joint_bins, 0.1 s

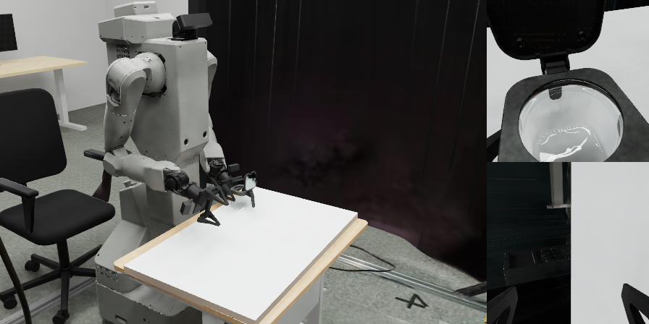R joints 29 10 -9 127 -86 -13 -27, 447 -243 132, 93 0 -36, -36 -1 -93, 89. L joints -35 31 -31 -120 9 1 -19, 318 67 48, 90 -34 -28, -36 -93 0, 81. Camera 1367 -1444 872, -53 77 -34, 82 57 0

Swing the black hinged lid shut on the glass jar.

128 127 128 127 128 127 129 248 128 128 128 128 128 128 128 204
